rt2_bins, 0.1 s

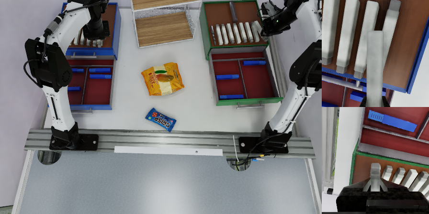R 473 -420 166, 27 12 -95, -31 95 3, 15. L 438 316 166, 24 20 -95, 21 -97 -15, 16. Camera -162 28 898, 35 1 -94, 1 -100 0

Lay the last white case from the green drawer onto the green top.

0 135 125 127 128 127 121 255 135 124 127 128 128 120 252
